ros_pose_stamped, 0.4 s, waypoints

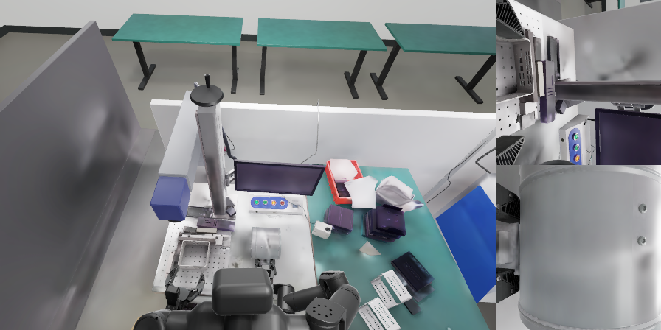R 388 -111 34, 92 0 -38, 1 -100 3, 52. L 261 226 191, 95 -12 -29, -13 -99 1, 108. Camera -72 -17 1323, 63 2 -77, 5 -100 2
right_pose: {position: {x: 0.3878, y: -0.1110, z: 0.0338}, orientation: {x: 0.831, y: 0.010, z: 0.557, w: 0.009}}
right_gripper: {position: 0.0518}
left_pose: {position: {x: 0.2614, y: 0.2264, z: 0.1913}, orientation: {x: 0.801, y: -0.049, z: 0.596, w: 0.041}}
left_gripper: {position: 0.1080}

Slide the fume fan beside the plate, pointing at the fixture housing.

right_pose: {position: {x: 0.3686, y: -0.0544, z: 0.0434}, orientation: {x: 0.823, y: 0.000, z: 0.568, w: -0.001}}
right_gripper: {position: 0.0103}
